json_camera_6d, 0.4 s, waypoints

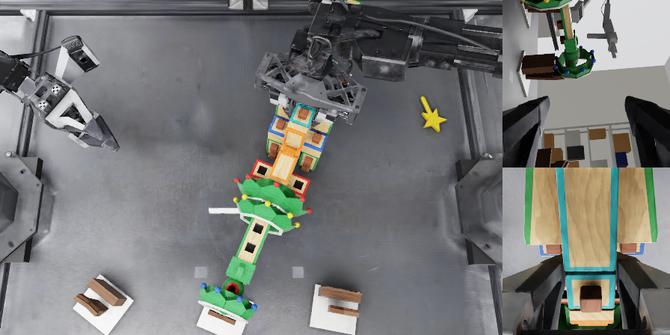R 83 -82 712, -3 36 93, 92 37 -12, 31. L -233 -46 723, 82 53 -22, -8 -27 -96, 56. Camera 806, 0 -29 -96
{"right": {"position": [0.083, -0.082, 0.712], "rotation": [0.385, -0.856, 0.345, 0.922, 0.367, -0.119], "gripper": 0.031}, "left": {"position": [-0.233, -0.046, 0.723], "rotation": [0.572, -0.800, 0.182, -0.079, -0.275, -0.958], "gripper": 0.056}}

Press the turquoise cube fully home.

{"right": {"position": [0.062, -0.045, 0.695], "rotation": [0.379, -0.858, 0.346, 0.924, 0.367, -0.104], "gripper": 0.000}, "left": {"position": [-0.234, -0.045, 0.723], "rotation": [0.574, -0.799, 0.181, -0.071, -0.269, -0.961], "gripper": 0.057}}
